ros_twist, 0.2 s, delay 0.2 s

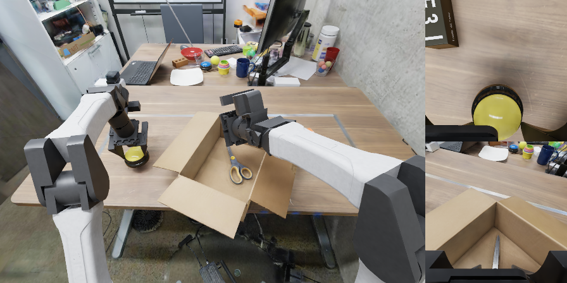R 482 -31 141, 77 24 -59, 33 -94 5, 46. L 457 321 74, 21 4 -98, 15 -99 0, 71. Camera 17 26 616, 68 2 -73, 2 -100 -1

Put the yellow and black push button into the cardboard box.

right_twist: {linear: {x: 0.019, y: -0.084, z: 0.032}, angular: {x: -0.01, y: 0.03, z: -0.05}}
right_gripper: {position: 0.046}
left_twist: {linear: {x: -0.011, y: -0.039, z: 0.111}, angular: {x: 0.03, y: -0.24, z: -0.13}}
left_gripper: {position: 0.055}
